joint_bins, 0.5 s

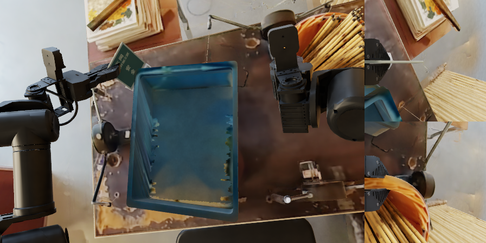R joints -63 -48 66 -104 -113 33 -74, 581 -204 196, 63 -15 -76, -6 -99 14, 16. L joints -57 35 -31 -57 25 47 -46, 691 268 156, 53 -52 -67, -56 -81 18, 4. Camera 298 -46 870, 25 17 -95, -13 -97 -21

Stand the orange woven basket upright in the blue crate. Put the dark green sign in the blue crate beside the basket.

115 115 121 96 105 152 128 0 128 128 128 128 128 128 128 0
